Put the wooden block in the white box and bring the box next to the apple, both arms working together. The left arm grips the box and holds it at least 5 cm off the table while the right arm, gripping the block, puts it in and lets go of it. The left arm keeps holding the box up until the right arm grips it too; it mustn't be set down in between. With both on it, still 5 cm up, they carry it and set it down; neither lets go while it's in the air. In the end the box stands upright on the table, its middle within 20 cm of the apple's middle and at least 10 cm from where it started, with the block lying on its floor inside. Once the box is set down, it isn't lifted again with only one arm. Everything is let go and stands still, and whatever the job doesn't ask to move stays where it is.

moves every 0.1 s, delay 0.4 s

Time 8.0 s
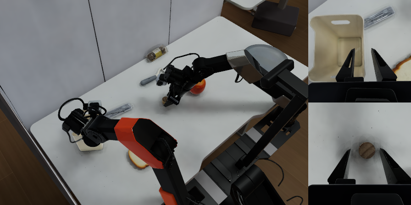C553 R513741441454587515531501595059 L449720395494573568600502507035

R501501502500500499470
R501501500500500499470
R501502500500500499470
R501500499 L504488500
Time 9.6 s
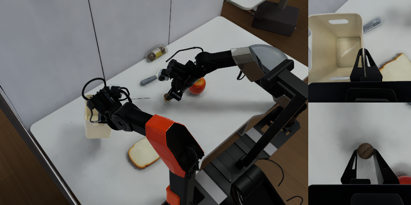C553 R515734441452587513531503595031 L463704399479573565597521508003

R508477497495502506490 L532499509501503513498
R508475497495502507490 L533500509501504513498
R509473494492503508490 L532501509501502516498
R508480496494502506490 L529502509501504511498
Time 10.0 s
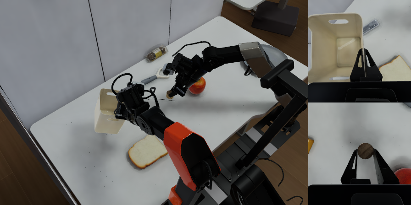C553 R517726439447584508533512594031 L475704402464568564591541508003

R508475496494503507490 L530504509501504511498
R510473494492503508490 L530505510501501516498
R509479495495502506490 L529506509500503511498
R510474494495503507490 L530509510499504510498
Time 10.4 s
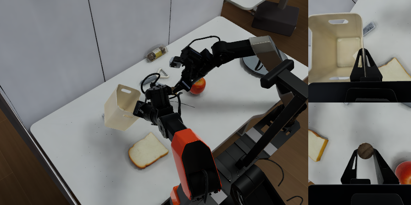C553 R520717437440580502534523591031 L486706404453561564582558505003

R511471490492503508490 L530509511500501514498
R510476490493502506490 L530511511499503511498
R509474488495501507490 L531514511498504510498
R508475484495501506490 L531512511499502512498
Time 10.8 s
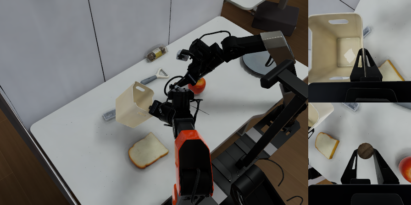C553 R523708435433574498535534588031 L496708407444552564570571504003

R509476483495501505490 L534512512498502512498
R505480484497500504490 L530513511497502510498
R502486485 L525511510498502507498
R500491486 L520506510500501505498
